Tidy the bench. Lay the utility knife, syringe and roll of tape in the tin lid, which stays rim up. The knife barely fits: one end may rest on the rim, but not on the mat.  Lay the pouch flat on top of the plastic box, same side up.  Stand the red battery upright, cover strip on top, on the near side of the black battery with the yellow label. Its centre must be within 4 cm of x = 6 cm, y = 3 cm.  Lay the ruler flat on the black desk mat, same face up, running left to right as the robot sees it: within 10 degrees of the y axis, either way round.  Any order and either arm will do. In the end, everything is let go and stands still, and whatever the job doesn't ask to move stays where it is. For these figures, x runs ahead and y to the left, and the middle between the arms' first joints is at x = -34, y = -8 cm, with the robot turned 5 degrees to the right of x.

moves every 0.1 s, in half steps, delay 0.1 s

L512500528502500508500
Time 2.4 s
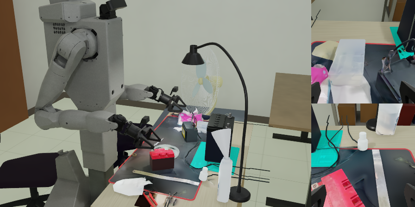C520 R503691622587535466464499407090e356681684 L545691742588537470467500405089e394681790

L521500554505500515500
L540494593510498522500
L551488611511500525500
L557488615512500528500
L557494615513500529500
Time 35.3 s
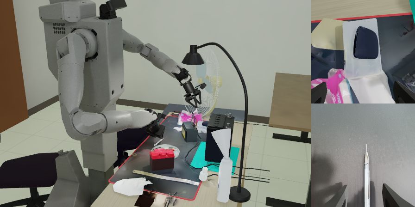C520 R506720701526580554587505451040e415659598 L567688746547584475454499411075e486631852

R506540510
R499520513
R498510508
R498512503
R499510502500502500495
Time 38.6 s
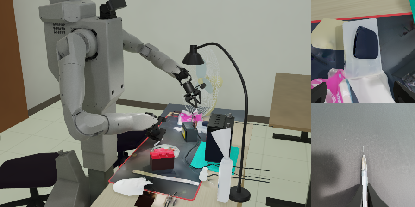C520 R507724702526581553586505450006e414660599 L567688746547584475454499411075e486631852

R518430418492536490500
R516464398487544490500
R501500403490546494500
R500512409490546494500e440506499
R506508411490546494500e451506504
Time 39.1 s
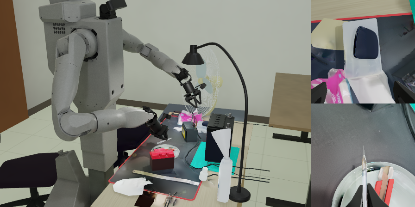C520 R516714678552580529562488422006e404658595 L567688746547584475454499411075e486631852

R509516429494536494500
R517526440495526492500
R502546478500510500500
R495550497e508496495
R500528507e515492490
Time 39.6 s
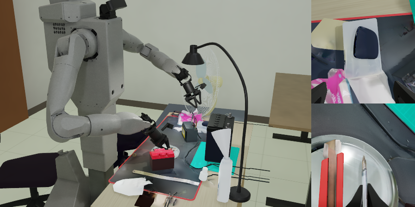C520 R518721662561579509540480411006e396661597 L567688746547584475454499411075e486631852

R508506502
R513496498
R505502503
R503500506504500500514
R501498505503500499508e510492492
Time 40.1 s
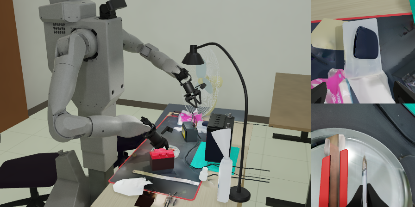C520 R519725662561579510540480411008e398660597 L567688746547584475454499411075e486631852

R500498504e508490491
R498498508
R500496504
R500496504
R500498504
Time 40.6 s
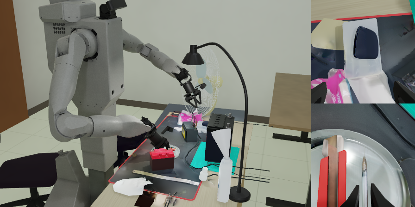C520 R519725663561578510540480411013e399659596 L567688746547584475454499411075e486631852

R498498503
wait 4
R496466502
R494430506
R468392488505506499527
R441376470511512497527
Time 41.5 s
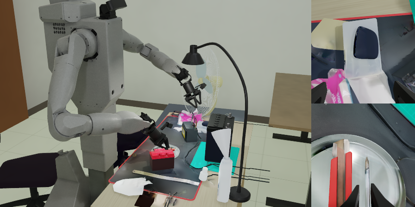C520 R518712664562578513539484409025e396655593 L567688746547584475454499411075e486631852

R409406430513514498539e405398425
R390444407513514501526e393362414
R393462370517518499530e384330413
R405462358515518497519e391322422
R414464363515516497509e402324430
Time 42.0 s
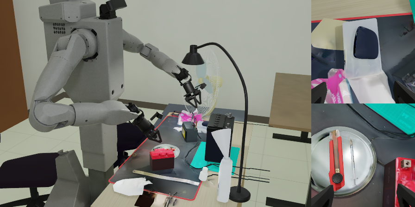C520 R503699649564576514530493405080e381638581 L567688746547584475454499411075e486631852

R413472365515516497510e410318440
R415474364515516497510e422314447
R433478393510512499505e442352461
R452482420505508499500e461390475
R469488449e479430485
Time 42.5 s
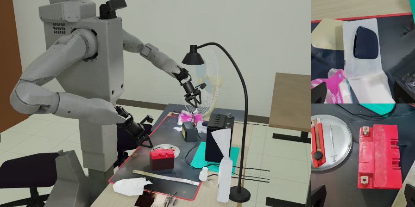C520 R493696633565574516523500403090e370618574 L567688746547584475454499411075e486631852

R484498479
hold
R502500508
R501500505
hold
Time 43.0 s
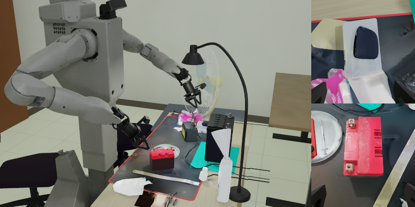C520 R490695628566574514522500402090e368610572 L567688746547584475454499411075e486631852

hold
hold
R522510506
R545520510
R563532516
R552524510
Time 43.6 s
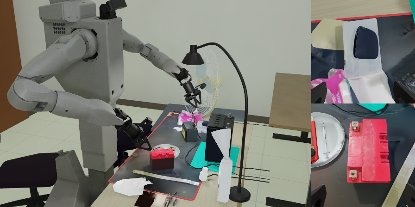C520 R494698630565574515522501402090e370617574 L567688746547584475454499411075e486631852

R557526510
R538524506
R541532501
R540544507
R537550504
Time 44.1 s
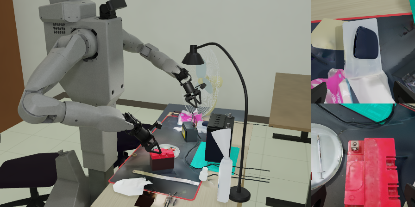C520 R506706633566574516522501402090e377633579 L567688746547584475454499411075e486631852

R535544504
R521522501499502502460
R509506496497502501460e504516509
R502500501502498501460
R499498502502498501460
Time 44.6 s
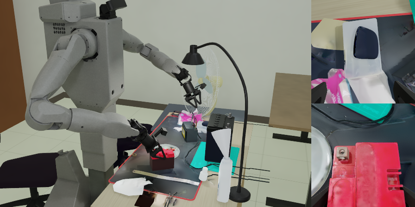C520 R510712633566574514521499402070e380640582 L567688746547584475454499411075e486631852

R499500502502500501460
R500498500500500500460
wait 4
R500474500
R500448500
R505426519501496498490
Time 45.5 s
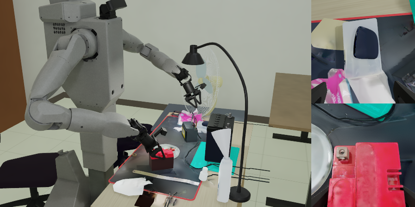C520 R507712634562577514521501402070e380640582 L567688746547584475454499411075e486631852

R521404527500494493490
R544412559497488485490
R559426588498482480490
R559444616501480482490
R546456631505478487490
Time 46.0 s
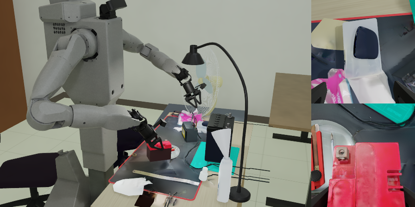C520 R508705649559579520532501405070e384643584 L567688746547584475454499411075e486631852

R543460632503476488490
R550454620502478485490
R558448613501482482490
R561448613501482482490
R555456616503480483490e589532534
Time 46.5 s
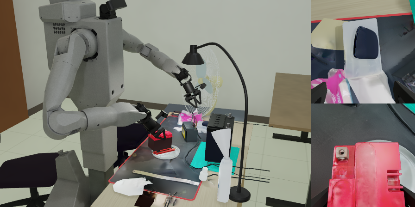C520 R510706679553579532550502413070e398657594 L567688746547584475454499411075e486631852

R550460620504478486490e594526534
R551458618504480486490
R559454616503482483490
R559454621506482482490e603516547
R551458626506480485490e609506543
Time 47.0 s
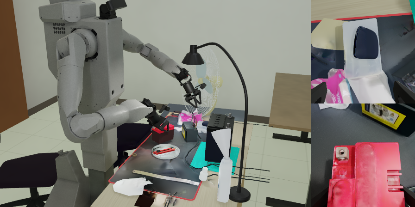C520 R514708707546579541565502424070e415664604 L567688746547584475454499411075e486631852

R549468606506482485490
R551476586507486483490
R549488547505496484490
R541498517504500486490e536486502
R534492506504502489490e531480491
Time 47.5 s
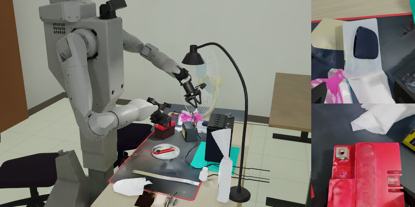C520 R516712724542577548573502432070e428666611 L567688746547584475454499411075e486631852

R529494498502502492490
R524498495501502491490
R518502497500502493490
R514500499501502494490e522482490
R515504497e526480487
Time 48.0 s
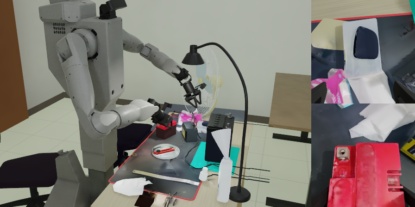C520 R518712725545574549573501432070e432663610 L567688746547584475454499411075e486631852

R517500494500502496521
R517500491499502497521
R513500494498502496519
R508502495
R508502495
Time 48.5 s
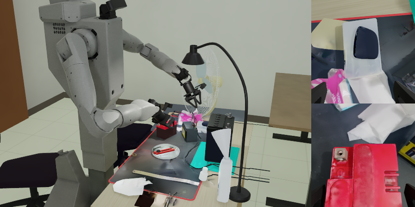C520 R519712725545574550573501432090e434661609 L567688746547584475454499411075e486631852

R506502497
R505504496
R504502498
hold
hold
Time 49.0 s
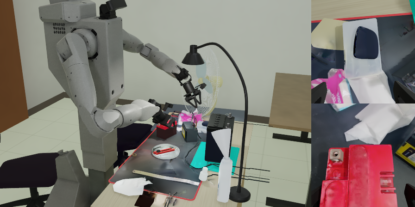C520 R520712724546574549573500432090e434661608 L567688746547584475454499411075e486631852

hold
R491468492
R480436486
R447432448498502503500
R424452404493506508500
R401488372490506513500e411428394
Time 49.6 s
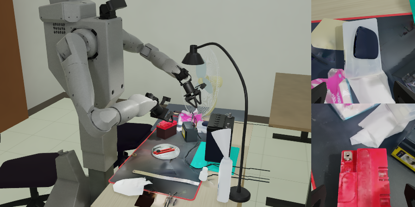C520 R514699718547574549572500431090e429657601 L567688746547584475454499411075e486631852

R389508362491506516500e400414390
R384518355491506516490e386404393
R386518340490510513490e372394399
R379530327489510514484e357386404
R367546317488510516489e346378411
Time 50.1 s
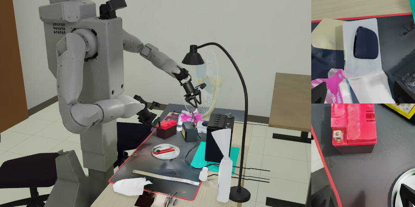C520 R496703695542580543569502428073e411643584 L567688746547584475454499411075e486631852

R358556307487510518483e335372421
R354560298487512518489e331364433
R359560310487512518488e341372446
R363558326489510519494e355382459
R393542367492508514500e391408473
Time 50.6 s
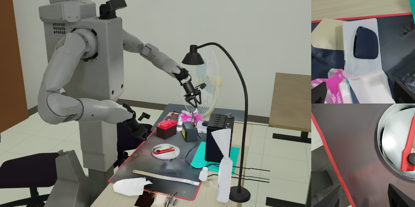C520 R479711669538585536566503425049e392628574 L567688746547584475454499411075e486631852

R424528409494506510500e426436484
R455514450496504507500e460464493
R483504485
R498498508
R499498506
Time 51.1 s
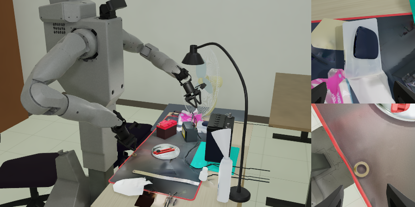C520 R470715656535588532563503423049e381619572 L567688746547584475454499411075e486631852

R500498504
R498500503
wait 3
R501508505501516498500
R507516509501532498500
R504528521503544499500
R504532525505550499500
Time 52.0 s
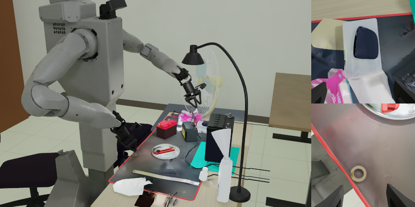C520 R471717657543587523546501411049e381623573 L567688746547584475454499411075e486631852

R503530527505544499500
R499526521503536499500
R500514512503518499500
R500506504
R502502497
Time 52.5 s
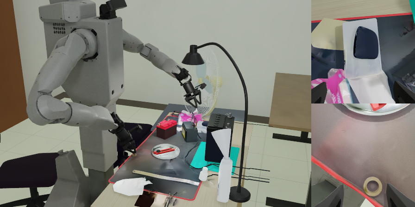C520 R472721663548586517523506403049e383631577 L567688746547584475454499411075e486631852

R503502490
R503502490
R501502494
hold
hold
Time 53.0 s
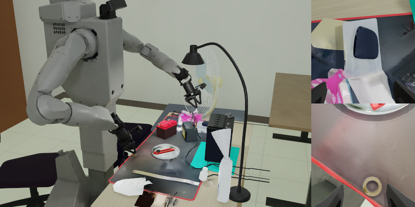C520 R472721662548586516523505403049e383631577 L567688746547584475454499411075e486631852

hold
R507508492
R512516484497502501500
R510520487
R506516497
R501512505
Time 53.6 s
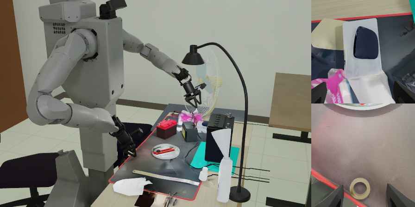C520 R473725659548587513521503402049e383632577 L567688746547584475454499411075e486631852

R500510507
R499510506
R497510505
R497506505502498501495
R497504505502498501495
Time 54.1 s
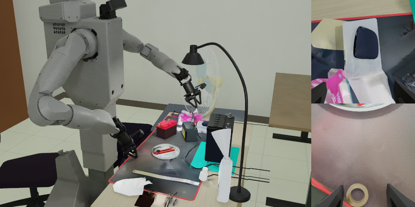C520 R474726659549586513521503402047e383633577 L567688746547584475454499411075e486631852

R495504504502500501490
R496502502500500500490
R497502501500500500490
R496504502500500500490
R497504501500500500490
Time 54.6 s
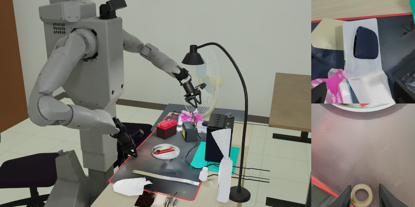C520 R474726660549586515522505402027e383633577 L567688746547584475454499411075e486631852

R498502499499500502490
R499502497497500501490
R499502497498500499490
R499502497500500500495
R499502497499500502495
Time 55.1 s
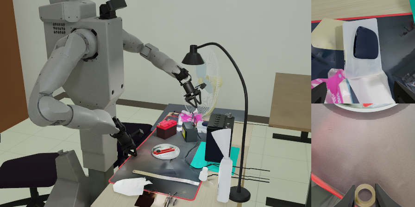C520 R474726660549586515522504403023e384633577 L567688746547584475454499411075e486631852

R500502500499500502495
R501500498500500500505
R500502496
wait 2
R511468502500498500500
R520436505500494500500
R562428529501470498500
R605428550502448497500
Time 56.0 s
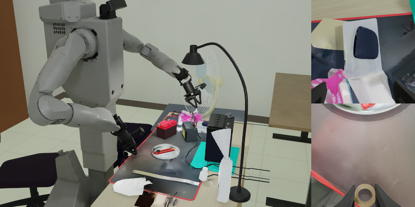C520 R476720661544588518530505405023e388633577 L567688746547584475454499411075e486631852

R633446558501438494500
R641456567503434495500
R630480567502442497500e639526524
R622496572501448498500e646526533
R600512571500468496500e620528536
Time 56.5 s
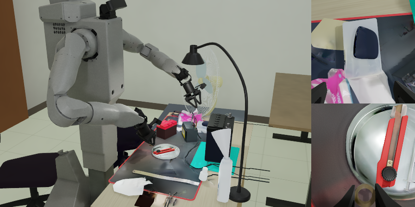C520 R501716672534587536567505426023e408636579 L567688746547584475454499411075e486631852

R574520564500484496500e592530538
R533510543503492499500
R501500526504496500500
R494496506
R496494507
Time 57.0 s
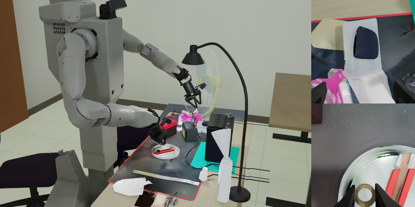C520 R511719680532587538572503431023e422640584 L567688746547584475454499411075e486631852

R497492510
R497492510
R498494508
R499494506
R501498503
hold
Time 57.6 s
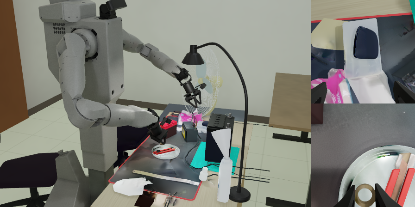C520 R511719681532586539573504431023e422640584 L567688746547584475454499411075e486631852

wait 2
R501520498
R501538498
R499538497
R494528503
R496514507
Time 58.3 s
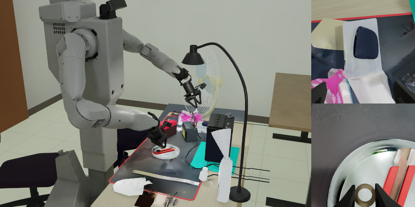C520 R511724679533586538572503431023e422641585 L567688746547584475454499411075e486631852

R499512506
R498508503500498500514
R499506502499500502509
R498504503
hold
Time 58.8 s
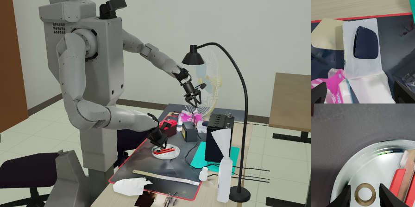C520 R511725680533586539573503431032e422642585 L567688746547584475454499411075e486631852

R497504501
R498504499
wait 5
R498472496
R495442492
R484430456502522497500
R479436406501544494500
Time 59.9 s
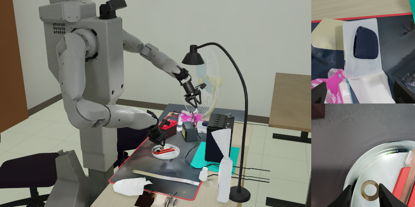C520 R510717679535586538569504428031e417640583 L567688746547584475454499411075e486631852

R457470377502556497506
R433502377504558500506
R436506381504558500507
R445496384504556498500
R455490383503556495511
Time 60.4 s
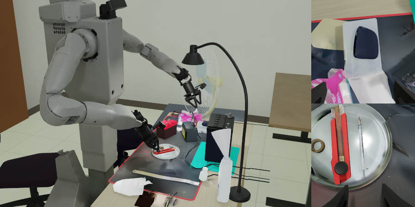C520 R500713649551584517525504403040e394631576 L567688746547584475454499411075e486631852

R455490383503558495509
R454492382502558497505
R453494384502558497500e435456492
R473510400500546496500e456478500
R484534409502542497500e475496504
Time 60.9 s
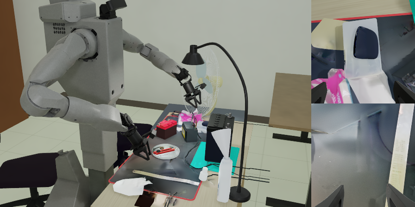C520 R493709621558581491477506403048e380622573 L567688746547584475454499411075e486631852

R493556449502524501500
R510554478500506500500
R518528501
R513506505
R506496501
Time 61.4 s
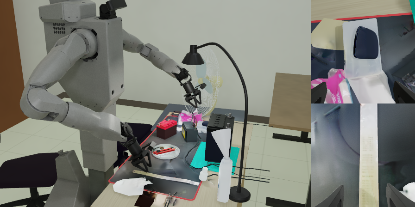C520 R493720614555582487468507406048e379625574 L567688746547584475454499411075e486631852

R504496498
R504496498
R504494498
R503496499
hold
hold
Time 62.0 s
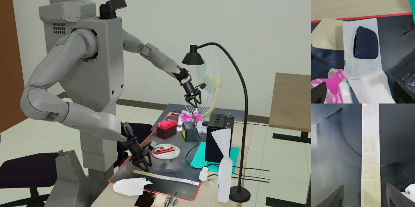C520 R493720614556582487467507406048e380625574 L567688746547584475454499411075e486631852

hold
R513520489
R528540477500502500500
R520536477
R510518499
R504506509
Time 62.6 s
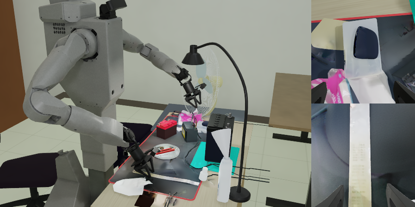C520 R496726611556582486466507406048e381628575 L567688746547584475454499411075e486631852

R502506504
R502508501
R500510500
R500508500500500500495
R500506500500500500495
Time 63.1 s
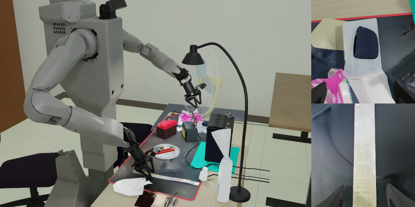C520 R497726611556582486467507406046e382629576 L567688746547584475454499411075e486631852

R502504501502502501490
R501504503502500501490
R501504503500500500490
R498504499499500502490
R498504496499502502490
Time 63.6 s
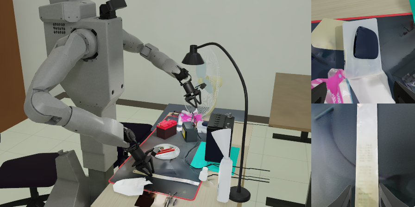C520 R497726612557581487467508406027e382629576 L567688746547584475454499411075e486631852

R499502495499502502490
R499502495499500502495
R497502494499500502495
R497504494499502502495
R498504496499502502505
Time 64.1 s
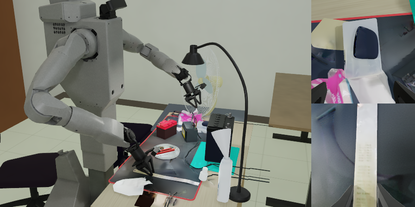C520 R497726612557581487467508406026e382629576 L567688746547584475454499411075e486631852

R498502496
R499502495
R499502495
R499500495
R499502495
R500502496
R500502496
R499500495
R499500495
R499502495
R499502495
R492484498
R487466499
R474446513
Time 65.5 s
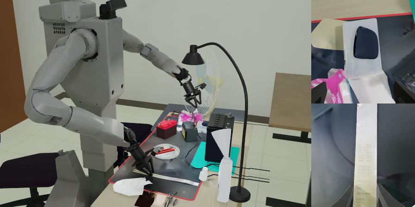C520 R496726611556582485465507406026e382628575 L567688746547584475454499411075e486631852

R462434522
R463438523
R464448521
R482468515
R496482511
